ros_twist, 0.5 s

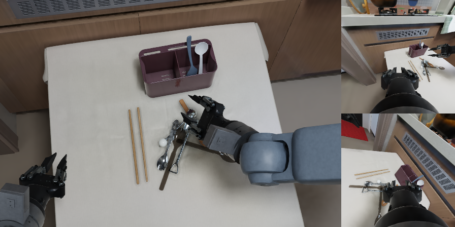R 499 -36 121, 68 38 -63, 73 -48 50, 44. L 397 263 176, 73 -23 -65, -30 -95 0, 22. Camera 106 60 1154, 34 -5 -94, -14 -99 0

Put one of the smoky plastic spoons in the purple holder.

right_twist: {linear: {x: -0.076, y: 0.042, z: -0.026}, angular: {x: -0.58, y: 0.20, z: 0.85}}
right_gripper: {position: 0.044}
left_twist: {linear: {x: 0.000, y: 0.000, z: 0.000}, angular: {x: 0.00, y: 0.00, z: 0.00}}
left_gripper: {position: 0.022}
